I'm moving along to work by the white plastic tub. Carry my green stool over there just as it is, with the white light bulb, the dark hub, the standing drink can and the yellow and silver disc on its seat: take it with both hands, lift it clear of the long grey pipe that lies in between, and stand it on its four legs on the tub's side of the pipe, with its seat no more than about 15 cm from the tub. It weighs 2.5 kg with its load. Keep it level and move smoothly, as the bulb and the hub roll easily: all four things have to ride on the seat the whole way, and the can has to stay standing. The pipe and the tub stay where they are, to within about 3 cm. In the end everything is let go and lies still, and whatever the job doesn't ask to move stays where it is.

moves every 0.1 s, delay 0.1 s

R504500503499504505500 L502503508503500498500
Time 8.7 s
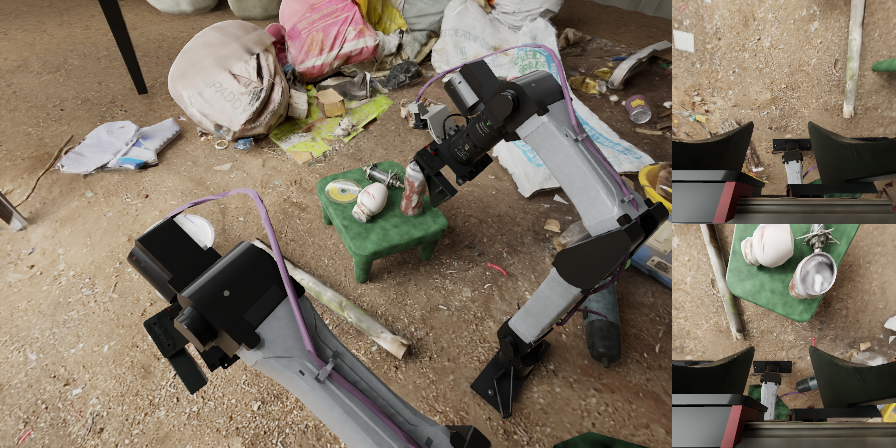C546 R553622395468588535571498570087 L461622311467587536574500567087

R509500505498507509500 L504507516505499496500
R515497513495515523500 L509515537513498490500
R518492516493522537500 L517520557520498484500
R515488520491525548500 L525525569524498478500
R506487520489523555500 L530525574526497474500
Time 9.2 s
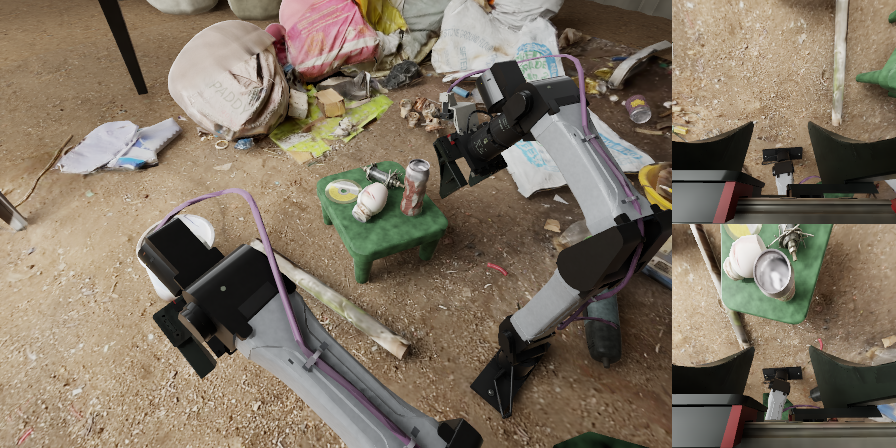C546 R562624403459583539584517552087 L461628323472584546573488567087

R500487523488518559500 L532526576526497471500
R499487524487514561500 L533526575525497469500
R501490525486510559500 L534527574524498467500
R503495526485506558500 L535526573523499466500
R502511526482501552500 L536526571521501465500
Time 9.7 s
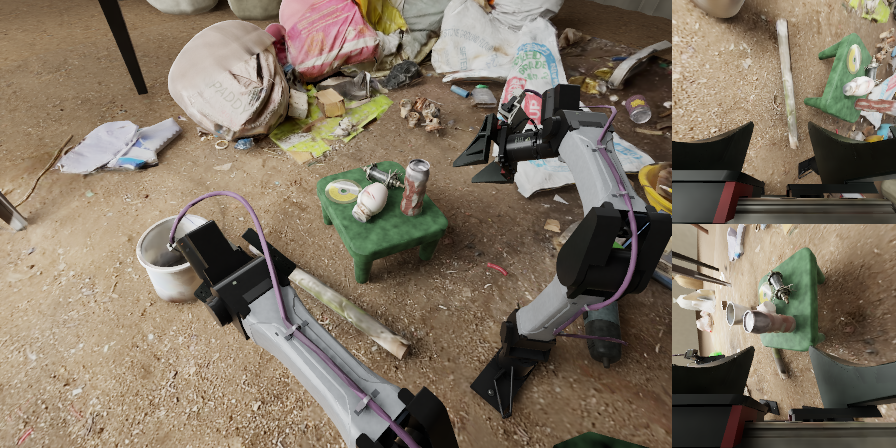C546 R570625420428546552564573524087 L467640354490567573563447557087

R501524523478498547500 L536527569520502464500
R493535521478496538500 L536528567519503463500
R489541520477496531500 L537529565517504463500
R482546520478498525500 L537530564516504463500
R477549522480500522500 L536530563515505463500
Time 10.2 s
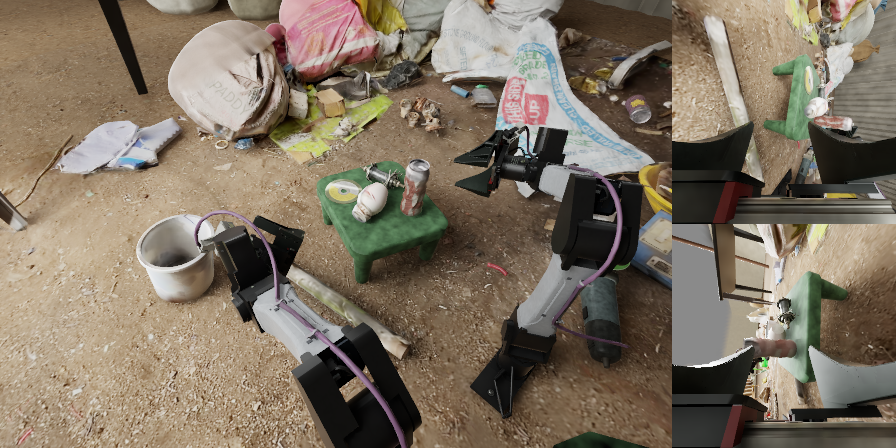C546 R572641436415515551526595516087 L475651387509537593541414530087

R474549523480502521500 L534532560514505463500
R476551526480505521500 L531532558513504464500
R485541523481507517500 L524523545509503470500
R492531518482507514500 L516509535508502477500
R497512512488505509500 L505492521506500486500
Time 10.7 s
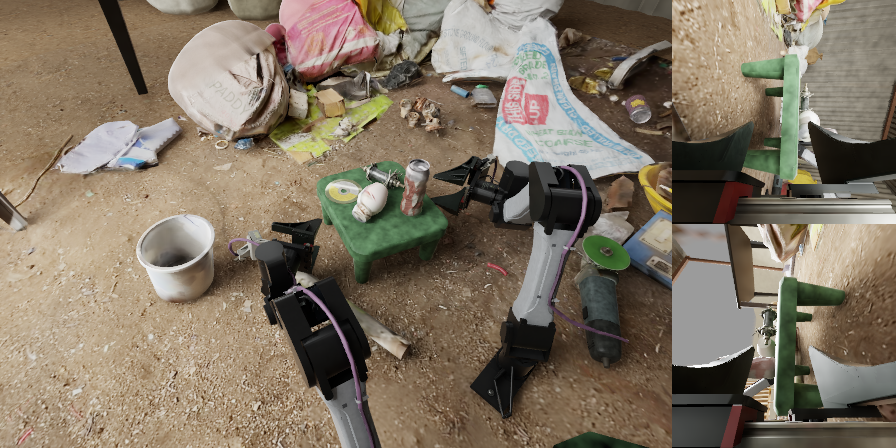C546 R563661445414502551506600505087 L486667410522509597508401507087

R499502508494504506500 L500486513504500492500
R498499505497502503500 L499487508503500496500
R497499503 L500489507503500499500
R497501502 L500491507503500500500
R497501502 L500491507503500500500
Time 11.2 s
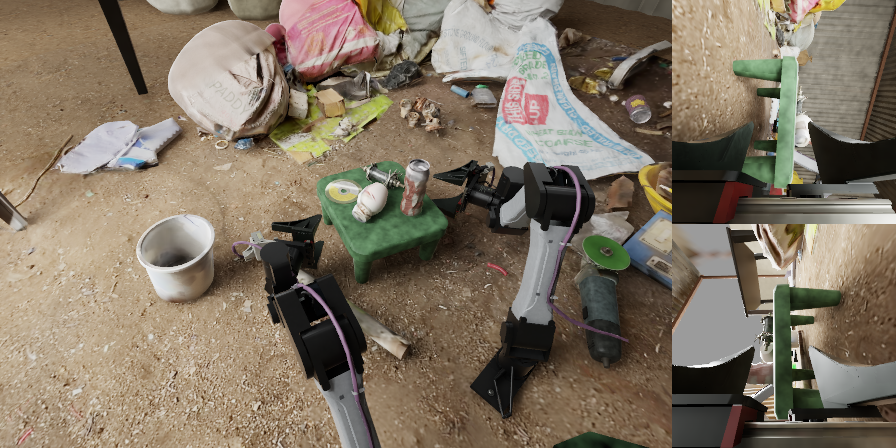C546 R564663447416501554500600498087 L487666413522504598498400505087

R497501502 L501493505
R499501502 L502498503
L502500502
L501501501
hold
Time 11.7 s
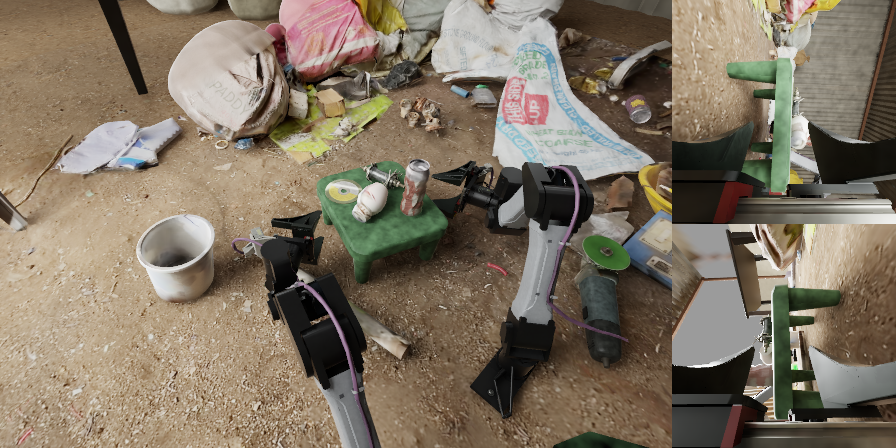C546 R563663448416502555500600497087 L487664414522503598498400503087

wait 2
R491498501 L507498504
R483498502 L515497508
R476498501 L521497512
R477498500 L521498513
R481498499 L515499512
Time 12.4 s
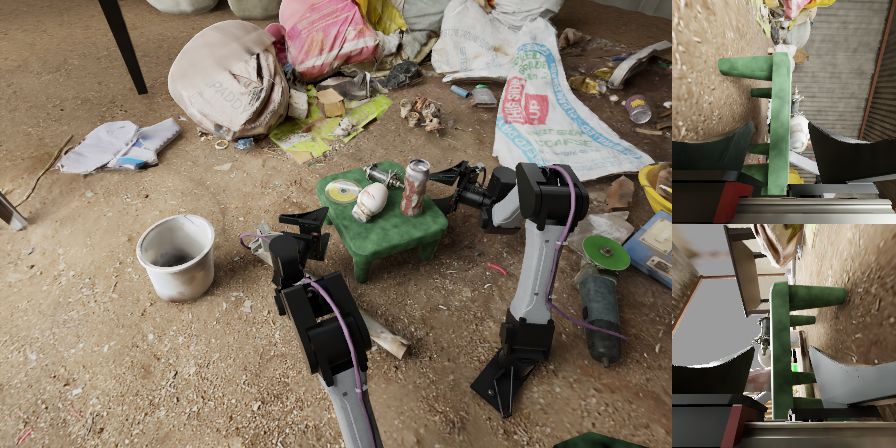C546 R556663447415502553500600497087 L493662417523501597499400501087

R487498499 L509502509
R490499498500501500500 L506503507499497500495
R492498496 L505504506499498500495
R492498495 L505504506
R492498494 L505503506
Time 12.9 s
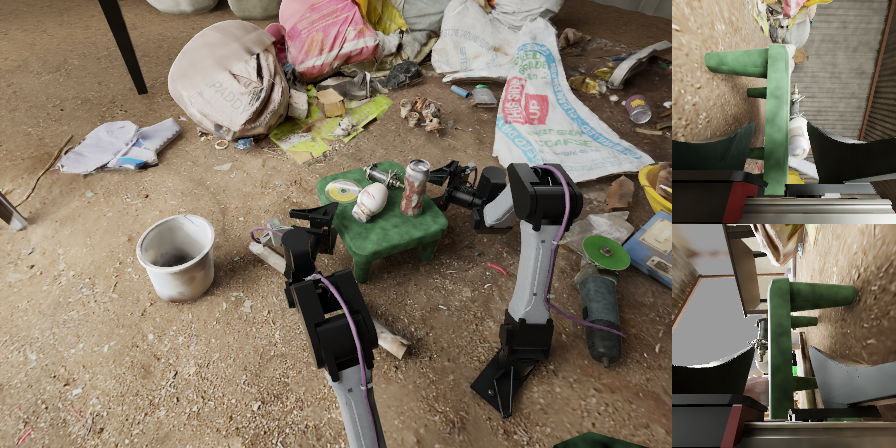C546 R551664447416502554500600497087 L497662421522501598499400501083

R492497495 L505503505
R494496495 L504503504
R496495496501500500484 L503503503498499500488
R498495496501500500484 L501504502498499500488
R499495496501500500480 L500503501498499500482
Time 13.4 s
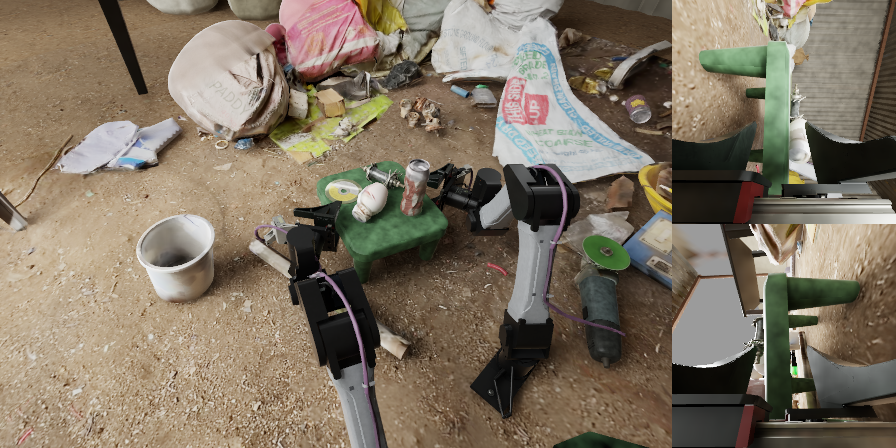C546 R549664447416502554500600496076 L499662422521501598499400501075

R499495496501500500489 L500502501499499500488
R499495496501500500483 L500502500499500500483
R499495496501500500489 L501502500499500500489
R499494497501500500486 L501502500499500500486
R499493497502500500492 L501501500499500500491
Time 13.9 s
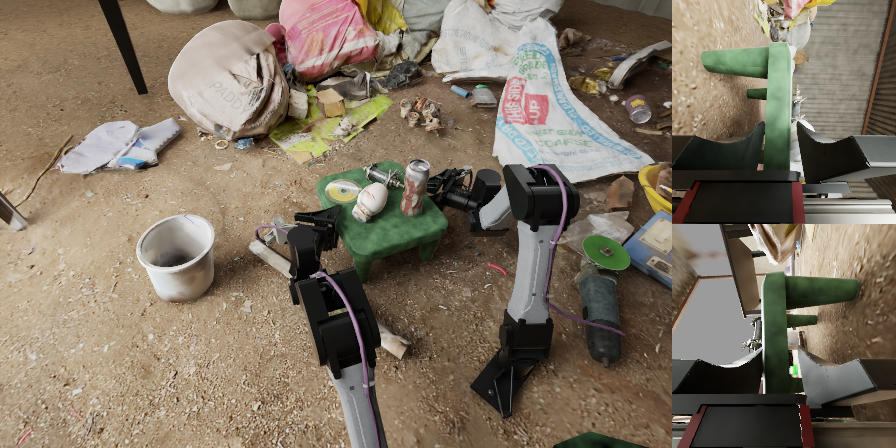C546 R548664446416502554500600496049 L499663422521502598499400502048

R499494497501500500460 L501501500500500500460
R500497498501500500460 L500500500500500500460
R500500499499499500466 L500499500500500500465
R500500499499499500466 L500499500500500500465
R500500499499499500466 L500499500500500500465
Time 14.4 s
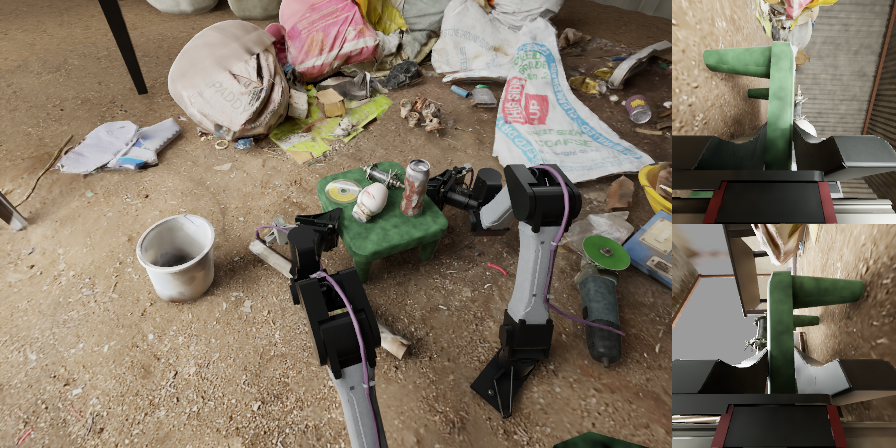C546 R548663446416501554501600498035 L499663422521503598499400503036

hold
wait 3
R500493500502500501490 L500493500503500501490
R500487500504500502490 L500487500505500502490
R500476500507500503490 L500476500508500503490
R500464500510500504490 L501465500511500504490
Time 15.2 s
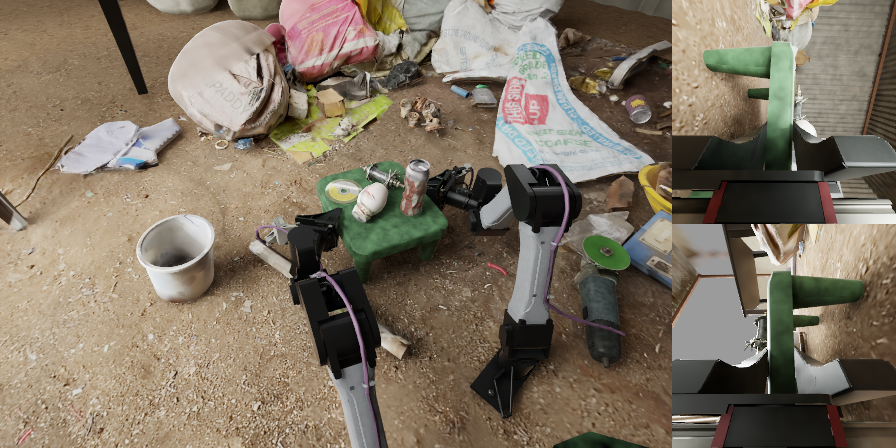C546 R548663446416502554501600498035 L499663422521503598499400503036

R500451500511499505490 L500453500512500504490
R500438500511499505490 L500440500512500504490
R498425499510499504490 L499427498511500503490
R497412498509498504490 L498414496510500503490
R493405493510497505490 L495406490510499503490
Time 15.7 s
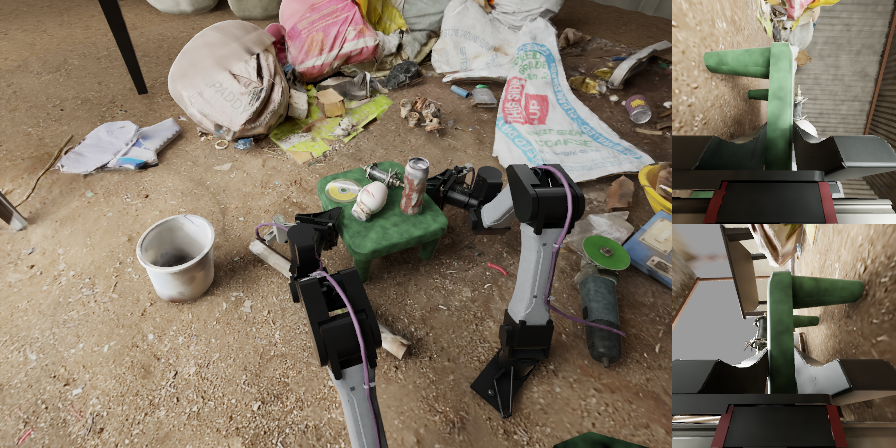C546 R548662446417505555502600495035 L499662423520505598499400505035

R489399491511496505490 L492400485511498503490
R483397487514495506490 L487399479514497504490
R478395483517493507490 L484399473516497504490
R472399477519491507490 L481404464517496505490
R469407472518490507490 L479413457516496505490
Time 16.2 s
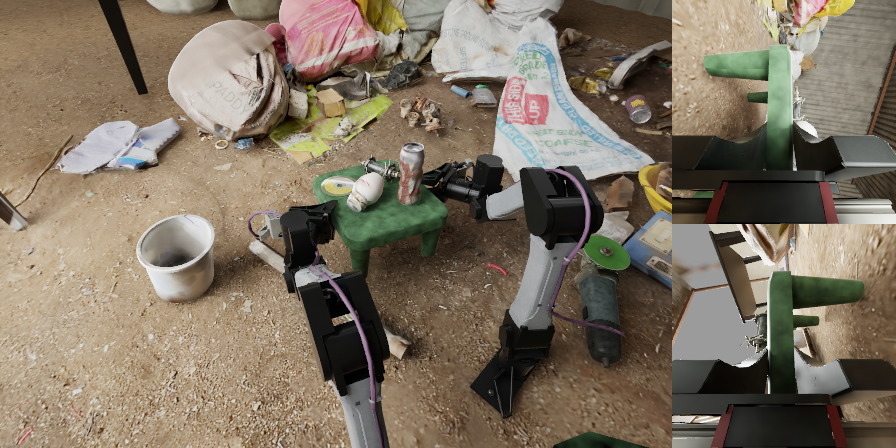C546 R544653441417512554505599485035 L495653418516512598496401513035

R465417466518490507490 L476422450515496505490
R463425461517490508490 L475429446515496505490
R461431455516490508490 L473435440515496506490
R459434452515489508490 L472437436515495506490
R457434450515489509490 L470437433515495507490
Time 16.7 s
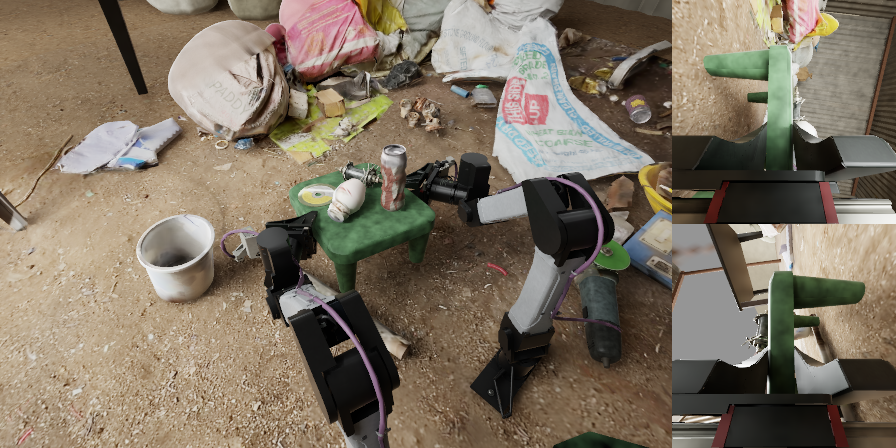C546 R529649427412513545507599486035 L482649399506513599494401514035

R455433449516489510490 L470435432516494508490
R455434449516489511490 L470435433516495509490
R456435449516489511490 L471436433516495509490
R456437449515489511490 L472438434515495510490
R456439449515489512490 L473438433515495510490
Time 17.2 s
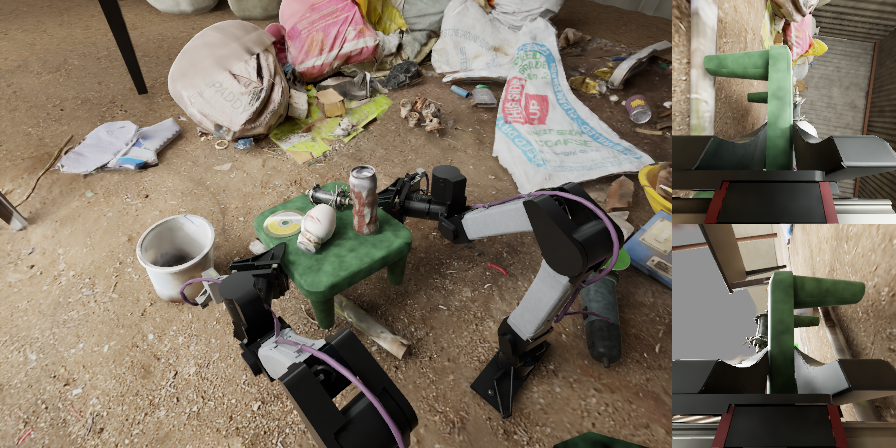C546 R509647408407514534510599488035 L467647374494513599491401512035

R456441448514489512490 L473439434514495511490
R457443448514489513490 L474440434514495511490
R458443450513489513490 L476439437514495512490
R459444452513489513490 L477439439513495512490
R461444456512489514490 L479438444513495512490
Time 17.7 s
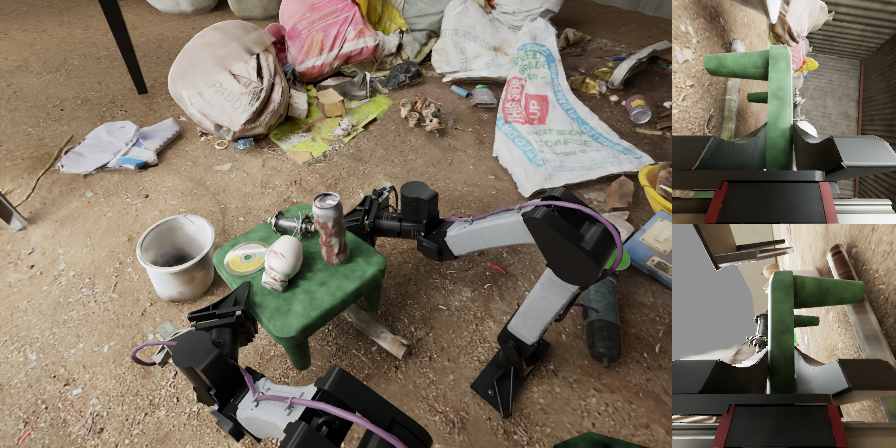C546 R491646388404514523512599490035 L453648350484512598489401510035

R461443460512489514490 L481437447512495513490
R463449465511490514490 L484441452511495513490
R464458469510490514490 L485449456510495512490
R468472473509491513490 L488463462509496511490
R471483477508492511490 L490474467508496509490
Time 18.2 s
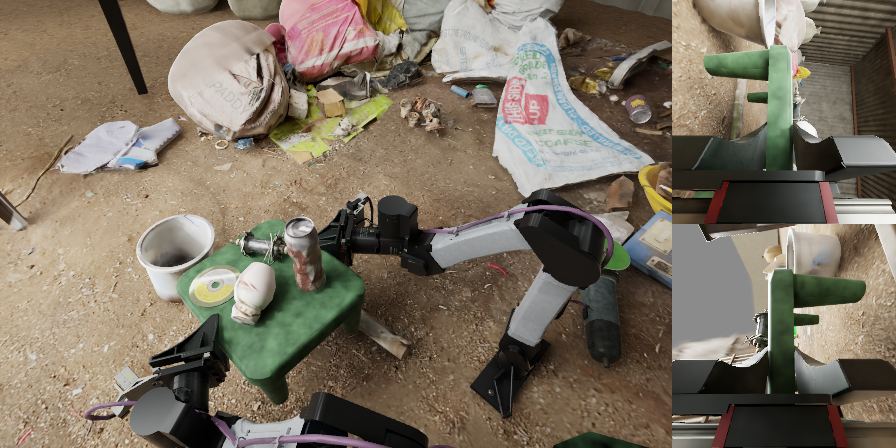C546 R479643374401509514508600496035 L443644332476506597494400504035

R476496482506494509490 L491488473507497507490
R478507485505495508490 L493500478506498505490
R483513489504496507490 L496504484505499505490
R488515492504498507490 L499506488504501504490
R493511495504499507490 L502502493504502504490
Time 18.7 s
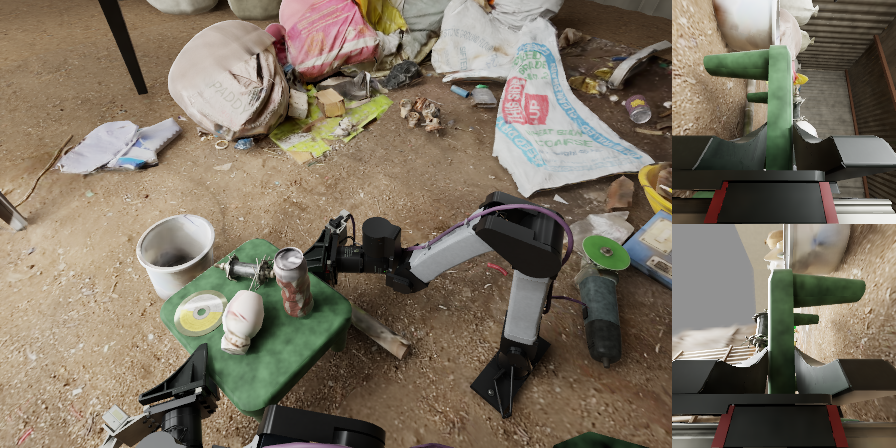C546 R473655368401506509506600498035 L439655325471503596496400502035

R494508497504499507490 L503498495504502505490
R494501498504499507490 L503492495504502505490
R494498498504499507490 L503488496504502505490
R494494498504499507490 L503485496505502505490
R495493498504499507490 L503485496504502504490
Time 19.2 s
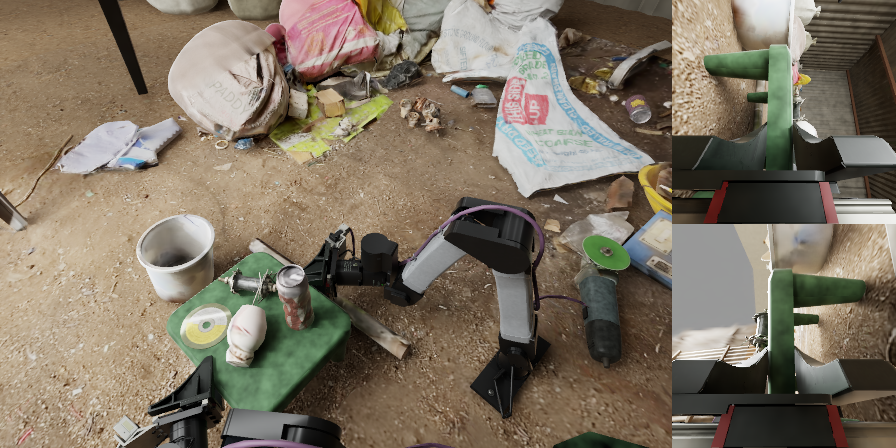C546 R473662368401506509505600498035 L439663325471502596497400501035

R495495498503499506490 L504486496504502503490
R495497498503499505490 L504488496503502503490
R495498498502499504490 L504491496503501502490
R495500498502499504490 L504493496502501501490
R495502497502499503490 L503495496
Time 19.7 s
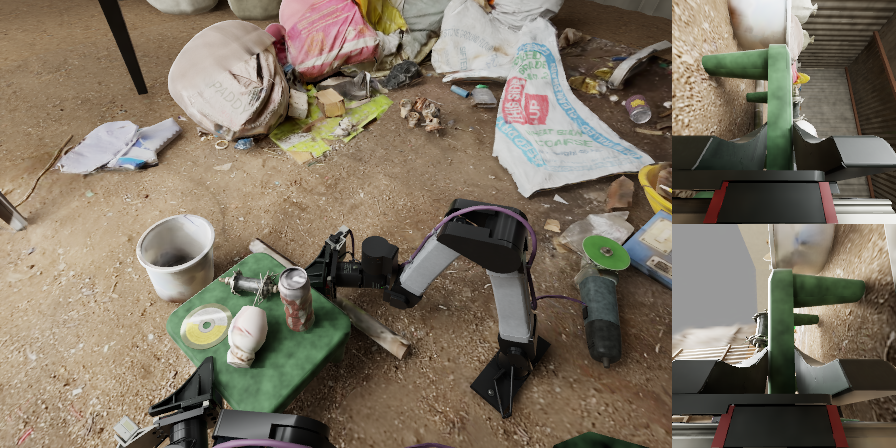C546 R473663368400503509503600499035 L439663325471500596499400500035

R495505497502499502490 L503498496501501500490
R495507497 L503500496
R495509498501499500490 L503501496500501499490
R495510497 L503503496
R495511497500499499490 L503504496499501498490
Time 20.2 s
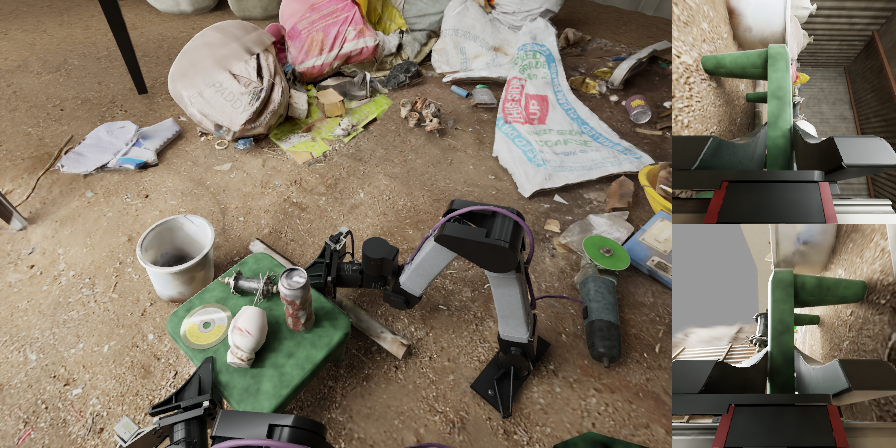C546 R473663368400502509502600499035 L439663325471499596500400499035

R495511497 L503504496
R495511497 L504503496
R495511497 L503503496
R495511497 L503503496
R495511498 L503503496
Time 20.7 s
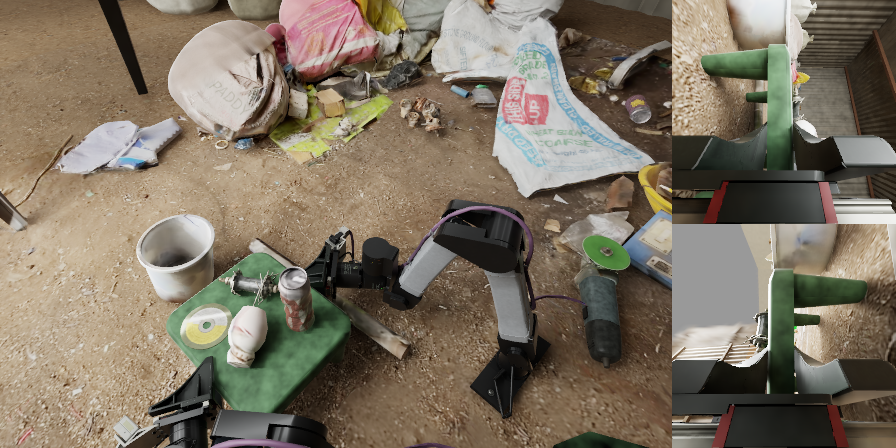C546 R473663368400502509502600499035 L439663325472499596500400499035

R495511497 L503503495
R495511498 L504504496
R495511498 L504503496
R501509498500499499514 L504503496499501498514
R506508499 L505503496
R509507501500499498518 L503502494499501499518
R512505505500499498507 L501499493500500501506
R514499512501500500524 L495498489500500501523
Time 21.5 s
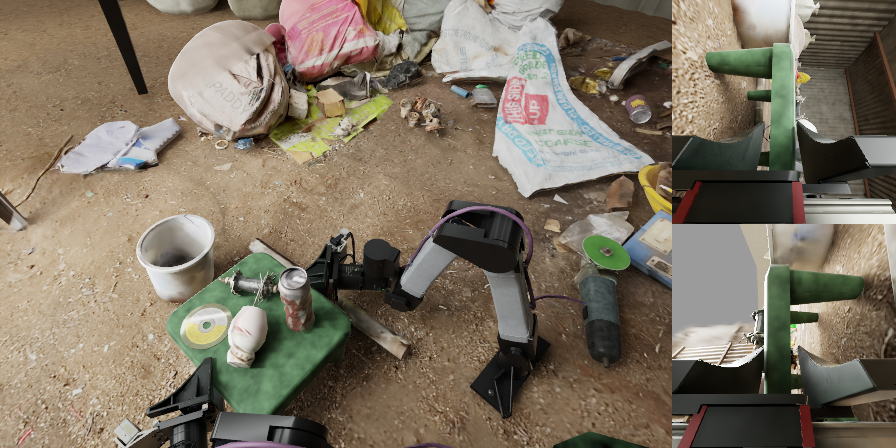C546 R474665367400503508503600498052 L439665324472501596497400500051

R517495519501500501521 L490497485500500501521
R518491525501501501524 L484496480500501501525
R518488527502500502514 L478494478500501503514
R516488524502499502508 L478494479500501503508
R515490522 L481495481
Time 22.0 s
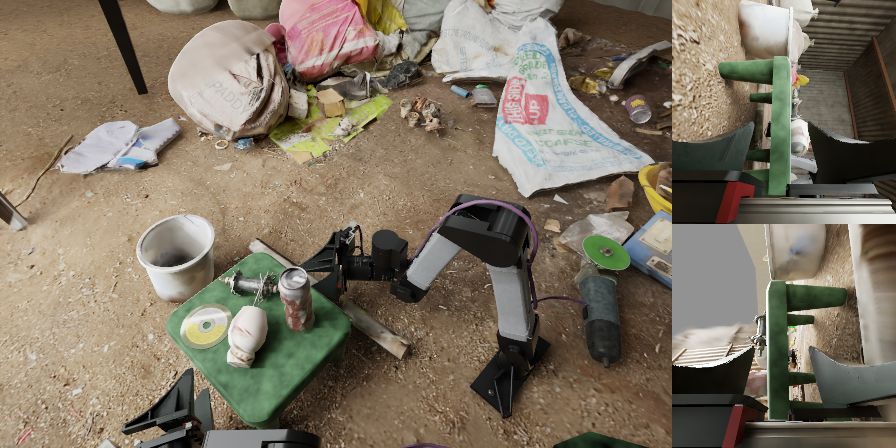C546 R480665375400504509504600497087 L433663315470501595496400500086

R511489517 L486495486
R508486513502499502500 L489496490
R505486509503499503500 L494498495
R502485507503500503500 L496499498
R501487507503501503500 L497500499
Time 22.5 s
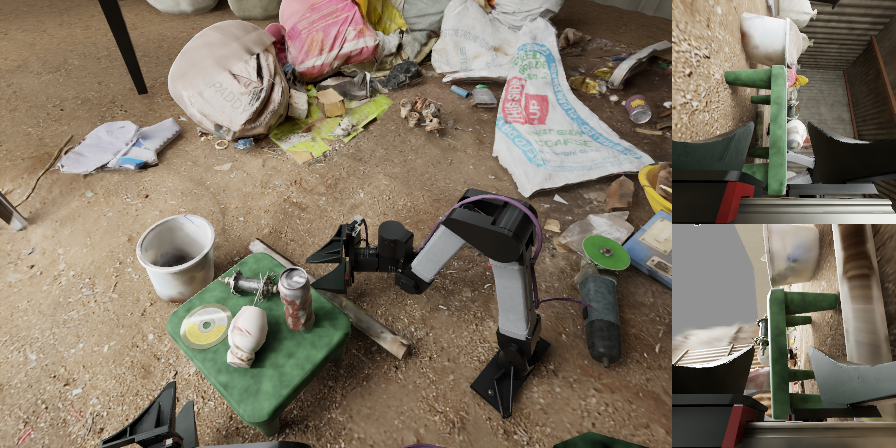C546 R483665378400506507505600496087 L430662311472501596497400500086

R501487507503501503500 L496500500
R501487507503501503500 L495499500
R501487507503501503500 L495499500
R500489507503501503500 L496499500
R499492505503501502500 L498500500
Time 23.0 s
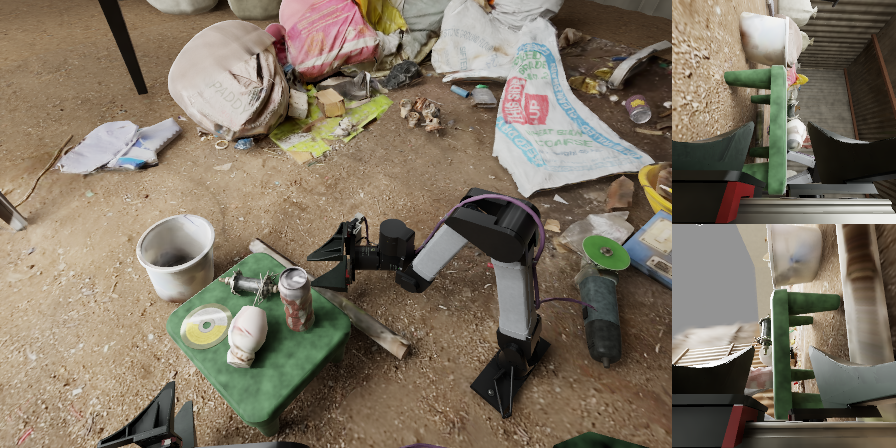C546 R483663379400504507504600497087 L429662311472501596498400500086

R499496503
R500498501
hold
hold
hold
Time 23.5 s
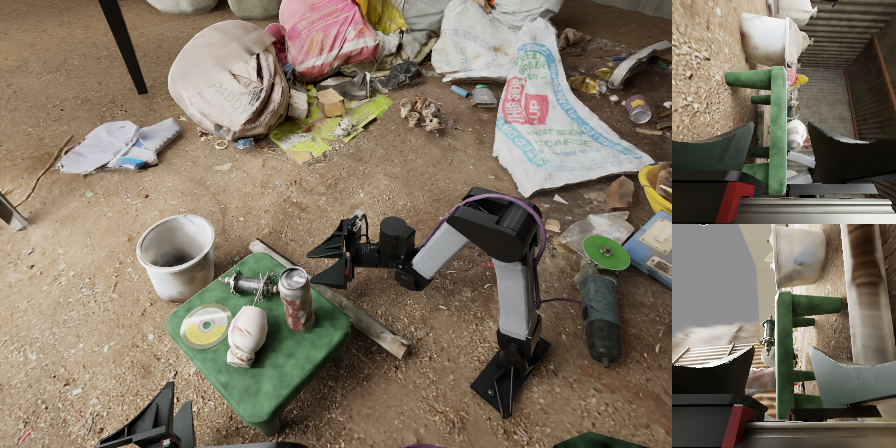C546 R483662380400503507503600498087 L429662311472501596498400500086

hold
hold
hold
hold
hold
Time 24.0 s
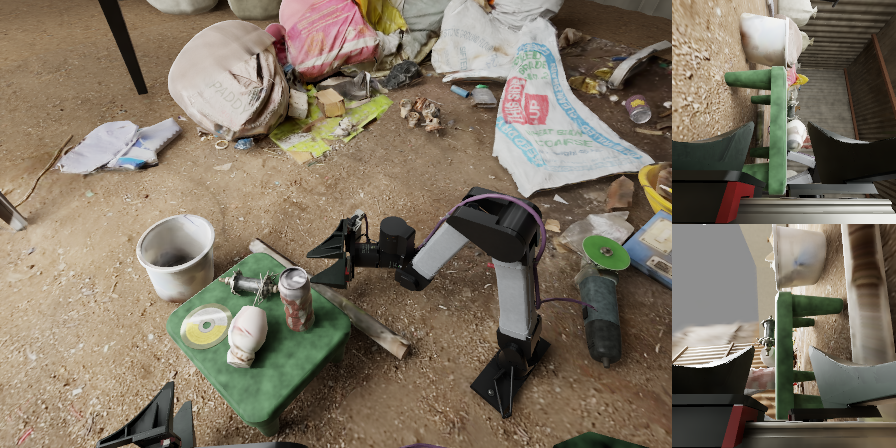C546 R483662380400503507503600499087 L429662311472501596498400500086

hold
hold
hold
hold
hold
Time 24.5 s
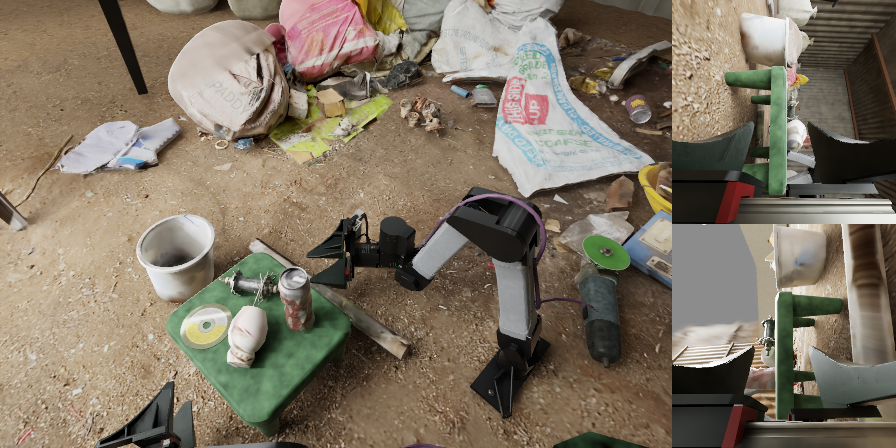C546 R483662380400503507503600499087 L429662311472501596498400500086

done
